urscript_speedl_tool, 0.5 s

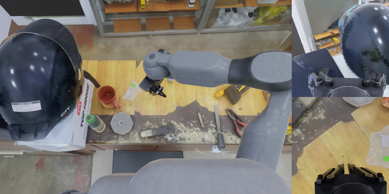R 33 893 339, 0 100 1, -83 -1 56, 13. L -555 556 182, 39 57 72, 88 0 -47, 89. Camera 926, 0 94 34, 100 0 0

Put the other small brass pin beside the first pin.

speedl(in_tool([0.018, -0.004, 0.018, -0.01, -0.01, 0.07]), a=5) # right
rq_move(216) # right
speedl(in_tool([0.000, 0.000, 0.000, 0.00, 0.00, 0.00]), a=5) # left
rq_move(0) # left
